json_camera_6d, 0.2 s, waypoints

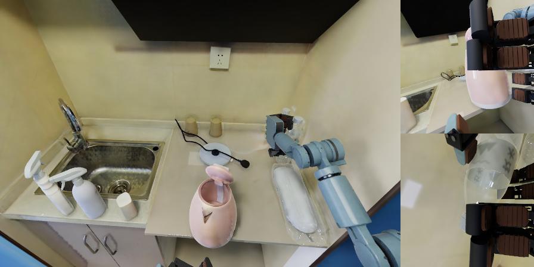R 374 8 772, 100 4 9, 4 69 -72, 57, tips -76 -69 112, -89 -142 119, -61 -145 115, -14 -81 61, 6 -92 53. L -59 342 491, -16 -48 86, 98 -17 8, 94, tips -76 62 115, -96 168 113, -72 181 110, -12 82 60, 8 92 53. Base. Camera 686, 0 -78 -63
{"right": {"position": [0.374, 0.008, 0.772], "rotation": [0.091, -0.722, -0.686, 0.037, 0.691, -0.722], "gripper": 0.057, "thumb": [-0.076, -0.069, 0.112], "index": [-0.089, -0.142, 0.119], "middle": [-0.061, -0.145, 0.115], "ring": [-0.014, -0.081, 0.061], "little": [0.006, -0.092, 0.053]}, "left": {"position": [-0.059, 0.342, 0.491], "rotation": [-0.110, -0.860, -0.499, 0.981, -0.173, 0.082], "gripper": 0.094, "thumb": [-0.076, 0.062, 0.115], "index": [-0.096, 0.168, 0.113], "middle": [-0.072, 0.181, 0.110], "ring": [-0.012, 0.082, 0.060], "little": [0.008, 0.092, 0.053]}, "base": [0.000, 0.000, 0.000]}

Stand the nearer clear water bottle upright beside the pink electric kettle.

{"right": {"position": [0.370, -0.005, 0.762], "rotation": [0.084, -0.716, -0.693, 0.043, 0.697, -0.716], "gripper": 0.046, "thumb": [-0.076, -0.068, 0.112], "index": [-0.089, -0.142, 0.119], "middle": [-0.061, -0.145, 0.116], "ring": [-0.014, -0.081, 0.062], "little": [0.006, -0.092, 0.053]}, "left": {"position": [-0.059, 0.342, 0.491], "rotation": [-0.115, -0.861, -0.496, 0.981, -0.178, 0.083], "gripper": 0.096, "thumb": [-0.075, 0.064, 0.114], "index": [-0.095, 0.167, 0.113], "middle": [-0.071, 0.179, 0.110], "ring": [-0.012, 0.082, 0.061], "little": [0.008, 0.092, 0.053]}, "base": [0.000, 0.000, -0.001]}
